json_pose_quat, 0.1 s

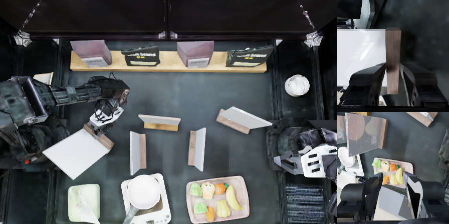R -37 -298 282, -8 41 -91, 11 -90 -42, 31. L 33 255 41, -63 50 -59, 46 -37 -81, 22. Camera 3 -1 865, 14 0 -99, 1 -100 0
{"right": {"position": [-0.037, -0.298, 0.282], "rotation": [0.214, -0.974, -0.064, 0.028], "gripper": 0.031}, "left": {"position": [0.033, 0.255, 0.041], "rotation": [0.407, -0.803, -0.388, 0.199], "gripper": 0.022}}

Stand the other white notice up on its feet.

{"right": {"gripper": 0.033}, "left": {"position": [0.035, 0.257, 0.035], "rotation": [0.424, -0.789, -0.393, 0.207], "gripper": 0.017}}
